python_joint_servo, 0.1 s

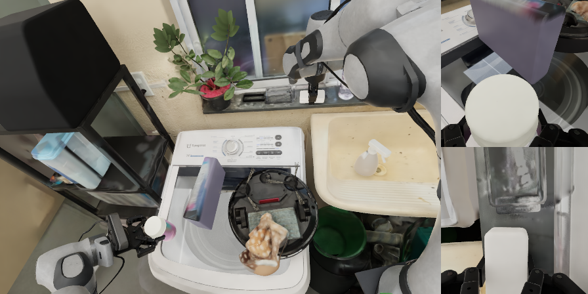R joints 11 33 -14 -101 11 140 -77, 694 -361 308, 13 -2 -99, 91 -39 13, 50. L joints -58 -63 124 -162 28 159 107, 342 340 232, 35 -75 -56, -93 -36 -10, 75. Camera -18 -19 998, 65 8 -76, -16 -96 -23
right.servo_j([0.190, 0.578, -0.253, -1.768, 0.188, 2.450, -1.338])
right.gripper.move(0.050)
left.servo_j([-1.013, -1.105, 2.158, -2.820, 0.483, 2.774, 1.875])
left.gripper.move(0.075)

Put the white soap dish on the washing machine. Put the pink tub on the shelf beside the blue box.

right.servo_j([0.210, 0.505, -0.259, -1.838, 0.168, 2.448, -1.341])
right.gripper.move(0.009)
left.servo_j([-0.963, -1.093, 2.070, -2.821, 0.456, 2.730, 1.831])
left.gripper.move(0.035)
